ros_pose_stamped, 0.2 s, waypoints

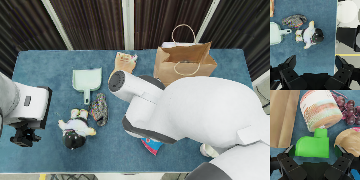R 480 -114 45, 7 -46 -88, -98 -18 2, 85. L 330 248 317, 0 0 -100, -100 0 0, 85. Camera 213 -29 866, 38 2 -93, 3 -100 -1
right_pose: {position: {x: 0.4796, y: -0.1141, z: 0.0454}, orientation: {x: 0.748, y: -0.619, z: 0.181, w: 0.160}}
right_gripper: {position: 0.0849}
left_pose: {position: {x: 0.3303, y: 0.2477, z: 0.3165}, orientation: {x: -0.707, y: 0.707, z: 0.003, w: 0.000}}
left_gripper: {position: 0.0849}

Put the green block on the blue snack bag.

right_pose: {position: {x: 0.4817, y: -0.1116, z: 0.0449}, orientation: {x: 0.749, y: -0.620, z: 0.180, w: 0.148}}
right_gripper: {position: 0.0848}
